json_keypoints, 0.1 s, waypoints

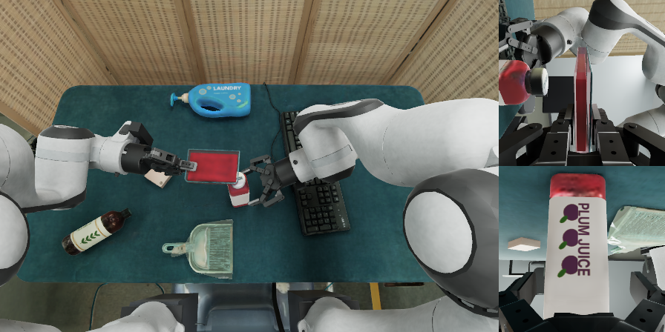R 370 -22 107, -23 88 -42, -97 -25 1, 85. L 384 116 250, -20 -98 0, 0 0 100, 14. Camera 142 -23 861, 37 -1 -93, -2 -100 0
{"right": {"points": [397.9, -127.2, 157.7, 420.7, -8.7, 106.7, 319.4, -35.3, 107.3]}, "left": {"points": [407.7, 233.9, 250.4, 384.2, 116.2, 266.9, 384.3, 116.3, 233.1]}}

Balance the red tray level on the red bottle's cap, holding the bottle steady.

{"right": {"points": [397.4, -112.0, 147.0, 423.3, 5.8, 96.2, 321.5, -18.0, 96.5]}, "left": {"points": [408.3, 234.2, 249.2, 385.0, 116.5, 259.2, 384.9, 116.5, 238.9]}}
